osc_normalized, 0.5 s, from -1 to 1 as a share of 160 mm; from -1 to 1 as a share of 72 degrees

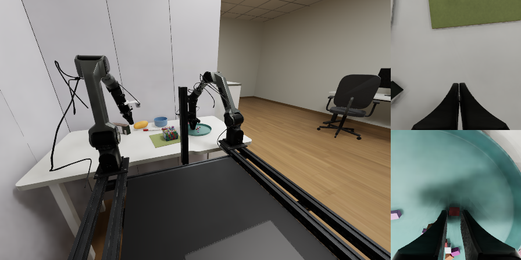R 366 -203 16, -3 -1 -100, 96 28 -3, 16. L 314 219 135, -1 -26 -97, -100 -5 2, 0. Camera -613 165 442, 85 -34 -39, -37 -93 0

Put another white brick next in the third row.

[-0.007, -0.061, 0.119, 0.002, -0.001, -0.044, 0.67, 0.000, 0.000, 0.000, 0.000, 0.000, 0.000, 1.00]
